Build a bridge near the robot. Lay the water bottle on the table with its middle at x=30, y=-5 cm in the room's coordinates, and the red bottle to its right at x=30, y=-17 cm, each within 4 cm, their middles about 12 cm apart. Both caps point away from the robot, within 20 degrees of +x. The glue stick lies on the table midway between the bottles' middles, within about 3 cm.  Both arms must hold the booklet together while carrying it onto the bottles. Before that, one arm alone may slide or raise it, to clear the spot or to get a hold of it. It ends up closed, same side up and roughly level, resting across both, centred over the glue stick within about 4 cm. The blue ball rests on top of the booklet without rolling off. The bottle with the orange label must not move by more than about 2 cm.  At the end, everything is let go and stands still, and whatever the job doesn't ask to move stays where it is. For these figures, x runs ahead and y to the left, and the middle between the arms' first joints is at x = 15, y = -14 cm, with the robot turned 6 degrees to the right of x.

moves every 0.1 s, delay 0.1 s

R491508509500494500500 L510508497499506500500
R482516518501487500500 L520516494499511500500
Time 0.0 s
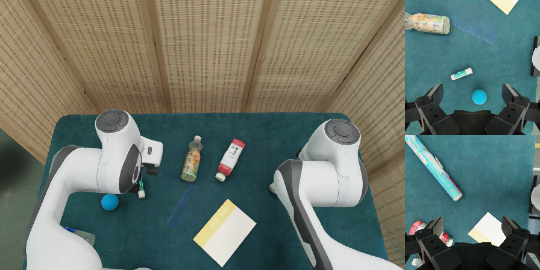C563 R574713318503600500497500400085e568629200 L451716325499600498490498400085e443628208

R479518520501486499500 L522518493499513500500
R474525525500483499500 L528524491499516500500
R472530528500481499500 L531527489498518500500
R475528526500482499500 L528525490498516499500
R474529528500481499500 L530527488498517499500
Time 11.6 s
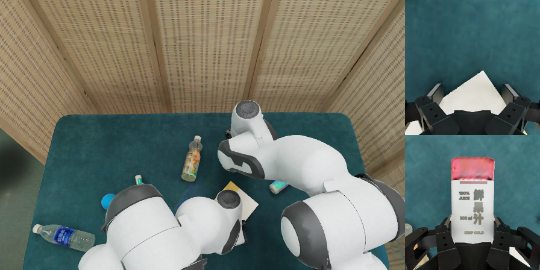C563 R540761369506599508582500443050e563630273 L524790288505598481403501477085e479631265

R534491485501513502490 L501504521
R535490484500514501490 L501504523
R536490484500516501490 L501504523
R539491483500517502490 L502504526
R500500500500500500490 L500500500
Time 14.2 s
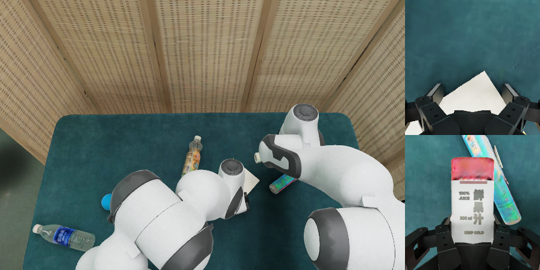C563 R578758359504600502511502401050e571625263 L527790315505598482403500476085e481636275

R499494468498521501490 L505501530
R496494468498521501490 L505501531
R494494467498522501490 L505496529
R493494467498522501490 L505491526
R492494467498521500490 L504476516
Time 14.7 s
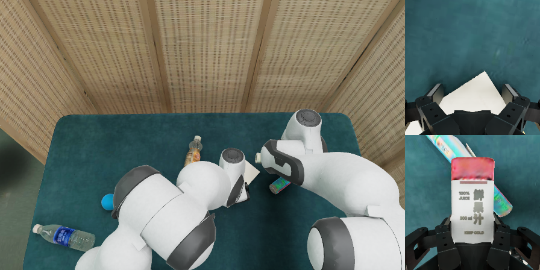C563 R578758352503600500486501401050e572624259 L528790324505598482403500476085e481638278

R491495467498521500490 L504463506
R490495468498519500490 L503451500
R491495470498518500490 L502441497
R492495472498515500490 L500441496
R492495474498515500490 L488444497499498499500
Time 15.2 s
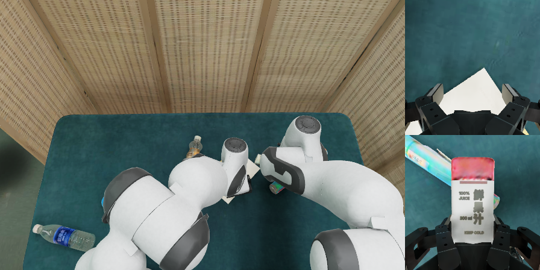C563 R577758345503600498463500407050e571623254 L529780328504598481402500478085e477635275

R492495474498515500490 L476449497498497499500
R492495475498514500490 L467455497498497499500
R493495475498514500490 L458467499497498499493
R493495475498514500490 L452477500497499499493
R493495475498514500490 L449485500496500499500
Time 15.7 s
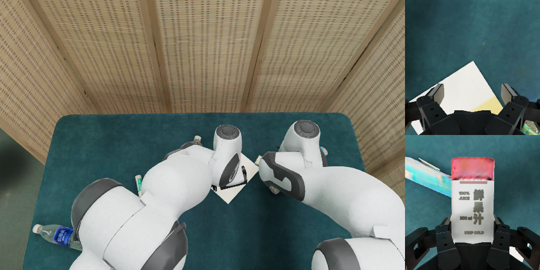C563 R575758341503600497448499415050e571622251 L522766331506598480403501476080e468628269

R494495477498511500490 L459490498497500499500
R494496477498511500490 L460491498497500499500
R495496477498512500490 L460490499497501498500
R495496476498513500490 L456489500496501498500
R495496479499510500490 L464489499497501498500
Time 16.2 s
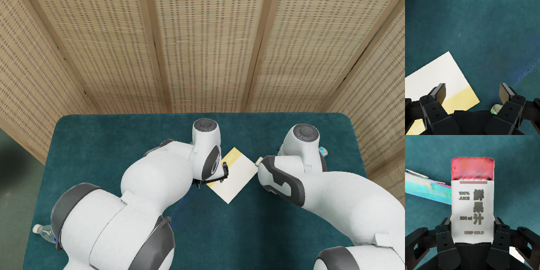C563 R574758337502600495437498423050e571621248 L505765333506597476403500474078e462626268

R495496478499510499490 L462489500497501498492
R495496478499511499490 L461489500497501498492
R496496476498513499490 L457489501497501498495
R497496479498511499490 L465490499497500498500
R497496478498511499490 L464490500497500497500
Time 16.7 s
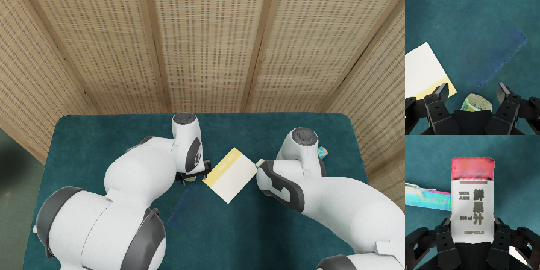C563 R572758333502600495428498431050e571621245 L490764336506596473403499474070e458626268

R497496478498512499490 L463490500497501497500
R496496476498513499490 L458490501497501497500
R497496478498510500490 L466490500497501498500
R497496478499511500490 L465489501497501498492
R497497478499512499490 L465489503497501498492
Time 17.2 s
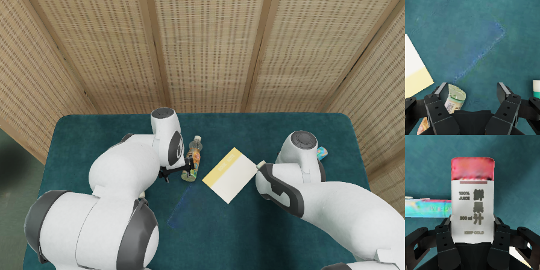C563 R571758329501600493419497441050e570621242 L475764339508595470404499473069e454625269

R497497476498513499490 L461489505497501497495
R497497478498510499490 L468489505497500497500
R498497482498507499490 L466490506497500498500
R499496485499504499490 L464492507497501498500
R500496487499503499490 L460493508496501498500
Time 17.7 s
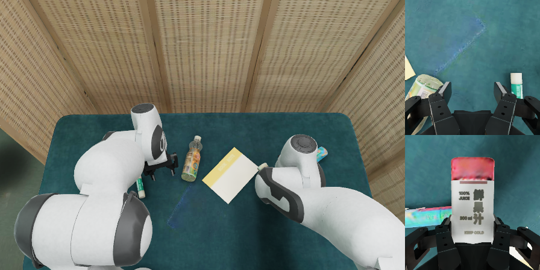C563 R570758326501600493414497450050e570621240 L461763340509594467404500472062e451625270

R500497488 L468495507497501498500
R500497488 L465496508496501499492
R500497490 L464496509496501499492
R500498493 L463496509496501499494
R500498496 L467496509496501498500
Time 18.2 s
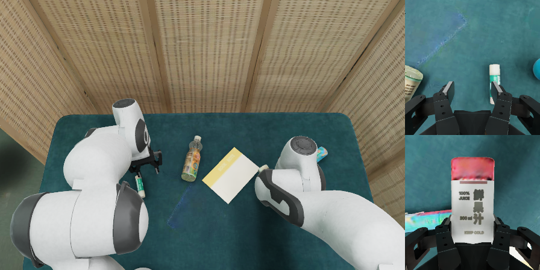C563 R570758324502600492413497451050e569621237 L446762343510593465404500472054e449626273

L476504504497501498500
L485509500497501498500
L492513497498502499500
R500501502 L496513497
R500501502 L497512499
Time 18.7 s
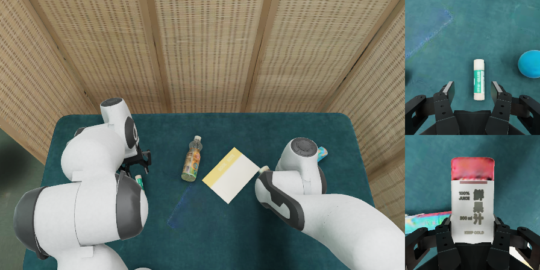C563 R570757323502600492412498452050e569621235 L437764343510592461404499472053e448628278

R500501502 L497510501500500498500
R500501502 L497509502
R500501502 L498508502
R500501502 L499508503
R500501502 L501507504502500498500
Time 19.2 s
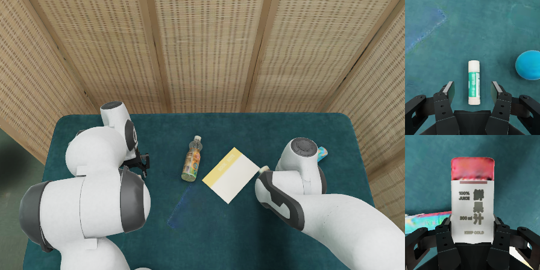C563 R570757323502600492412498452050e569621235 L435768341509591459404498473053e448630280

R500501502 L503504504502500498500
R500501502 L504502504502500497500
R500501502 L505501505502499497500
R500501502 L505500505503499497500
L505500505503499497500
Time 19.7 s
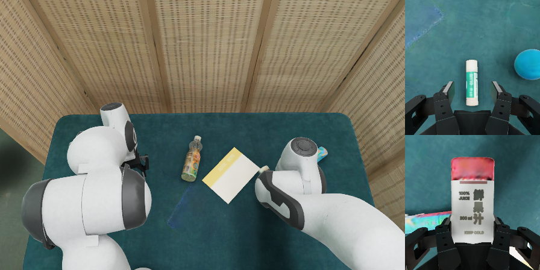C563 R570757323502600492412498452050e569621236 L434770341509591459404497473053e449630282

L504500504502499498500
L503499502
L502499501
hold
hold
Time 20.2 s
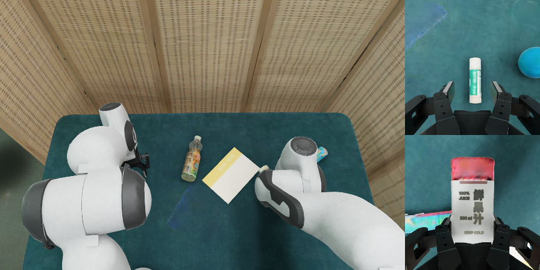C563 R570757323502600491412497452050e569621236 L435770342511591461404500472053e449630282

hold
L499514496
L497528493
L498540487
L500548482
L502543482
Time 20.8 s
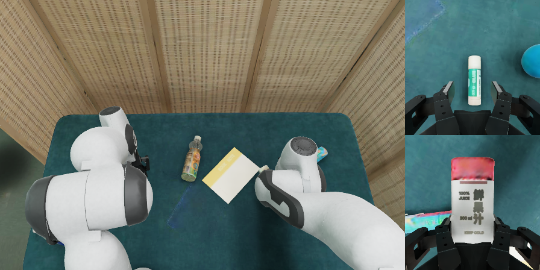C563 R570757323502600491412497452050e569621236 L435776341512592462404501472053e449632284

L503535485
L503522491
L502511495
L502505498501500499492
L502502499501500499492
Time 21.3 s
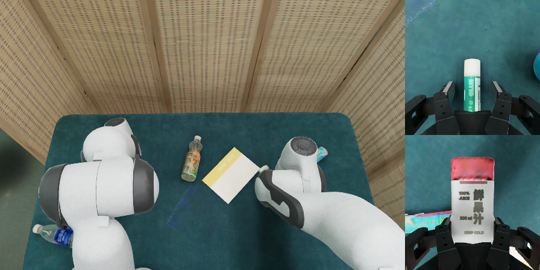C563 R570757323502600491412497452050e569621236 L435786337511591461404500472052e451636290

L502502498501500499487
L502502497500500500493
L502501497500500500460
L502501498500500500462
L501500499500500500466
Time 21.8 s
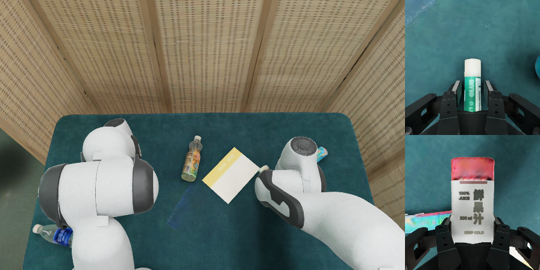C563 R570757323502600491412497452050e569621236 L435787336512591461404500472029e451636290

L500499500500500500475
L500499499500500500476
L500499499500500500476
L500499499500500500476
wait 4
L500487500
L500475500
L500458500
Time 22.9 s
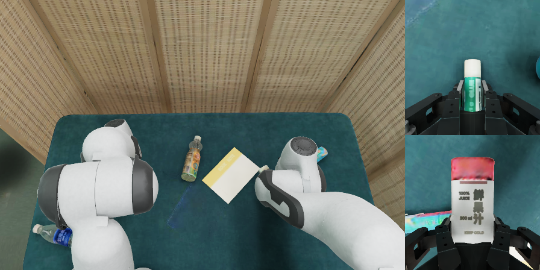C563 R570757323502600491412497452050e569621236 L436786336512592462404501472023e450635289

L499443499
L497451497
L497465496
L497481493
L496493492497499502490
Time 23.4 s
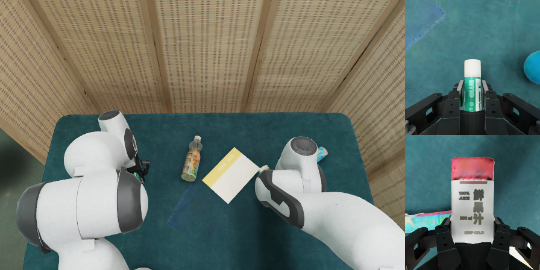C563 R570757323502600492412497452050e569621236 L436773338514592464404503473023e447629280

L496498493496500503490
L495498495496500503490
L496497497497500502490
L498497500
L499498502
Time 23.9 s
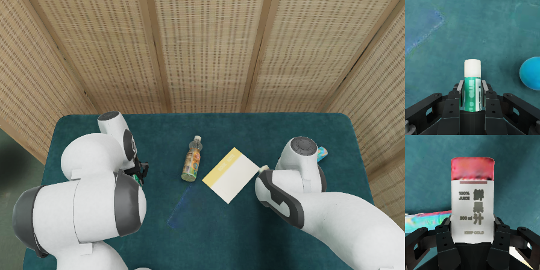C563 R570757323502600492412497452050e569621236 L435772335512592462404501472023e447629278

L500498503
L501499503
L501500502
hold
hold
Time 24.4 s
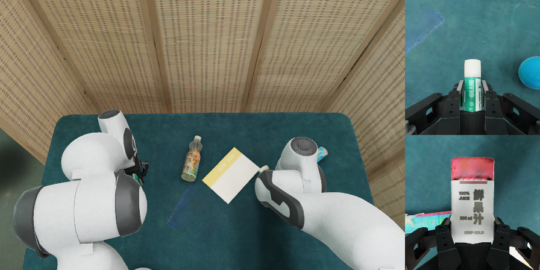C563 R570757323502600492412497452050e569621236 L436771336512591461404501472023e447629278

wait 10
L512497494500501500490
L525494487500502500490
L537492479500503500490
L546489472501504500490
L548486469501504500490
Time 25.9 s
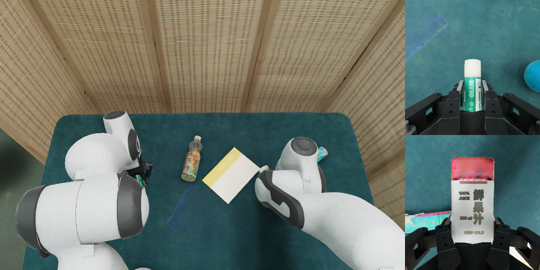C563 R570757323502600492412497452050e569621236 L441771334511591460403500474023e448628277

L546485466502504500490
L543486465503504500490
L542487464503504500490
L529490473503503500490
L529491473503503500490
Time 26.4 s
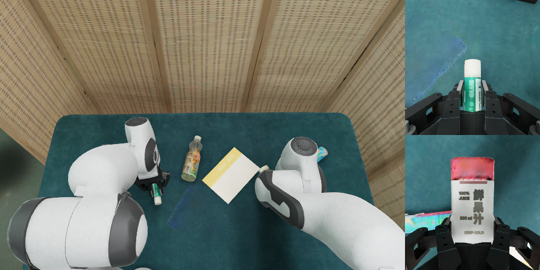C563 R570757323502600492412497452050e569621236 L457768324508590458402500480023e449625268

L530493472504503500490
L534493468504503500490
L528495474504502500490
L529495472504502499490
L531496471504502499490
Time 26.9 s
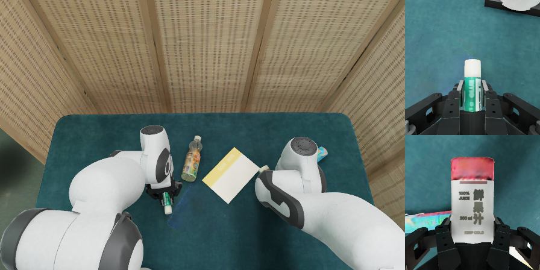C563 R570757323502600492412497452050e569621236 L467766315506590457401499485023e449623261

L535496466504502498490
L529497473504501498490
L530497470504501498490
L531498469504500498490
L535498464504501498490
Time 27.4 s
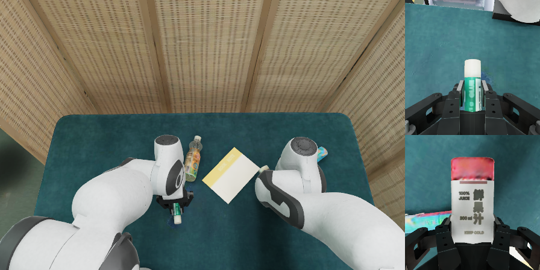C563 R570757323502600492412497452050e569621236 L477765306503590457401498489023e448622256

L527498471504500498490
L527499469504501498490
L527500467504500498490
L531501463503501498490
L524501470503500498490
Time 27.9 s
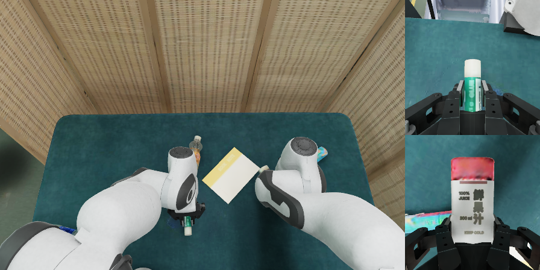C563 R570757323502600492412497452050e569621236 L487765296502590457400499493023e448621251

L524505469503501498490
L523509468504500498490
L525512464504500498490
L520523469503500499490
L514530478503500499490
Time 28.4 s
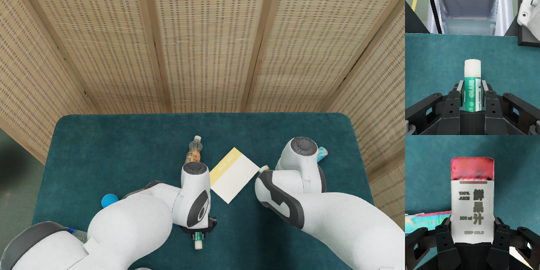C563 R570757323502600492412497452050e569621236 L497768284501590457400500496023e450621249

L508534487
L504534493
L502528495
L502524498
L503520500
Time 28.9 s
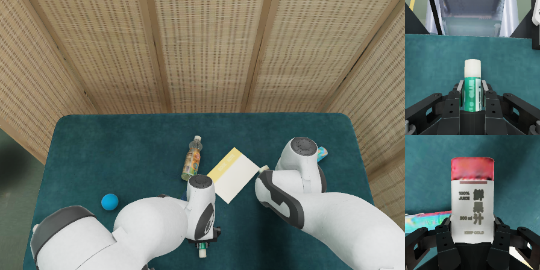C563 R570757323502600492412497452050e569621236 L499777279501591458400499495023e457622255

L504517501
L504515501502501498490
L503515501
L503514501
L503514501
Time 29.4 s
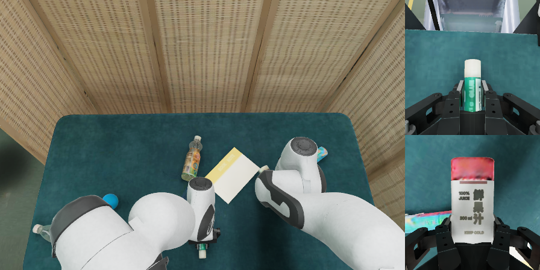C563 R570757323502600492412497452050e569621236 L499782279501591458400499495023e462624259

L503512501
L503509501
L503506500
L503504501502501498490
L503503501502500498490
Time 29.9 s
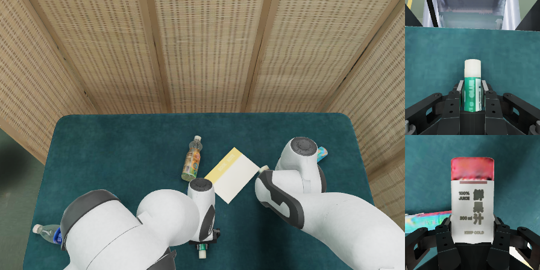C563 R570757323502600492413497452050e569621236 L499784279501591458400499496023e465625262

L502503500
L500502499
hold
L498500499
L498500499
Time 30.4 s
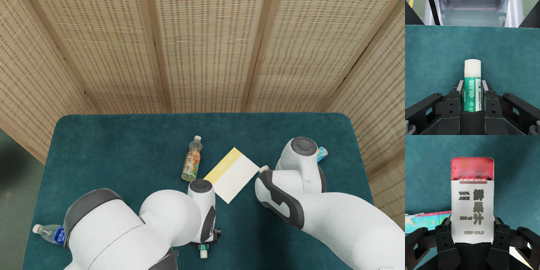C563 R570757323502600492412497452050e569621236 L500785279502591459400500496023e466625262

hold
hold
hold
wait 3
R486499494500503500490 L500499500501500500521
R473497488500506500490 L500499500501500500521
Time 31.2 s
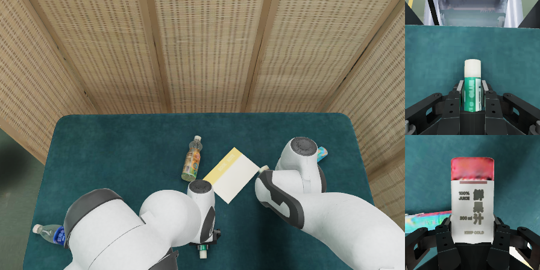C563 R570757323502600492413497452050e569621236 L500786279502591459400500496023e466625262

R474497488500506500490 L500499500500500500521
R467495483500508499490 L500499500500500500514
R464494479499509499490 L500498500500500500505
R459493475499511499490
R468493479499509499490
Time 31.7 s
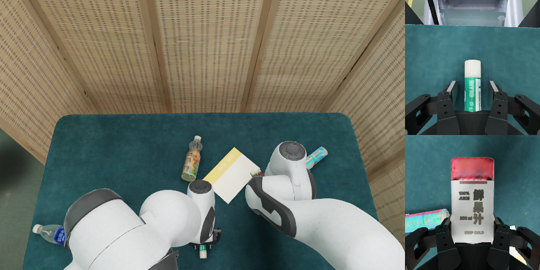C563 R560757319501600492410497457050e568621233 L500786279502591460400500496045e465625262

R468493476499509498490 L500485501
R468493474499510498490 L499473502
R463493470498512498490 L499460503
R470494475499509499490 L497464503
R470494474499509499490 L486463508500497501500
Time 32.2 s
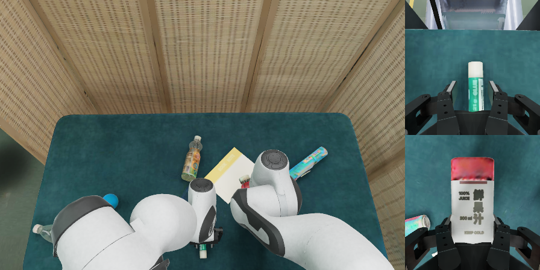C563 R546756311501600491406497466050e567621226 L502780280502592460400501497045e461624257

R470495472499510498490 L474464512500495501500
R466495468498512498490 L465463516500493502500
R473496473499509498490 L470470513499494502500
R473496471499509498490 L465478514500492501500
R473496470499510498490 L460487515500491502500
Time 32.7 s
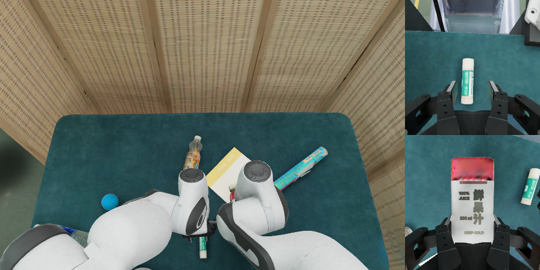C563 R535755303500600490403498475050e568622220 L496769284505592461400503492045e448621247

R470497466498511498490 L452492518500489502500
R475497471499509498490 L457495515500491502500
R475498469499509498490 L456495516499491502507
R475499467499509498490 L455495516499491502507
R473500463499510498490e497510471 L451495518499491501500
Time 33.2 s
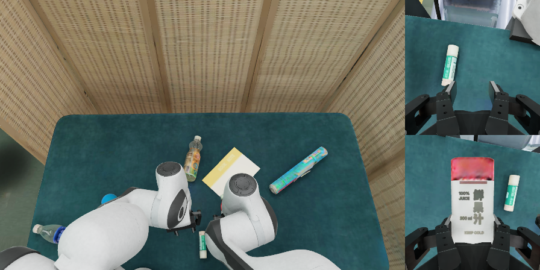C563 R525755293500599489401498484050e569624214 L483767290510593464402503481050e442621241

R478500468499509498490e494510471 L458495515499492501500
R483511474499507498490 L457495515499492500500
R490522480499507497490 L456495516499492500500
R492533483499507498490e476496518 L451495518499492500500
R493532488499506498490e474495521 L457496515499493500500
